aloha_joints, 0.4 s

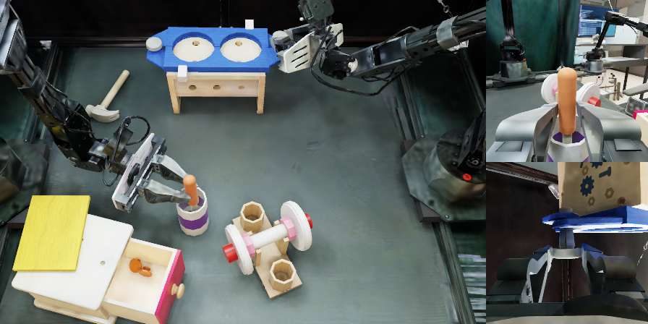R joints -26 -4 50 -129 35 148, 263 -117 174, 76 56 -33, -59 81 3, 31. L joints 2 20 62 25 -83 -3, -77 64 123, -39 -92 1, -92 39 0, 20. Camera -500 -11 857, 55 -3 -84, -2 -100 2
[0.032, 0.346, 1.080, 0.431, -1.450, -0.044, 0.32, -0.447, -0.070, 0.866, -2.245, 0.617, 2.578, 0.50]

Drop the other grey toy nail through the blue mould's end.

[0.032, 0.346, 1.080, 0.431, -1.450, -0.044, 0.09, -0.446, -0.042, 0.881, -2.290, 0.647, 2.630, 0.28]
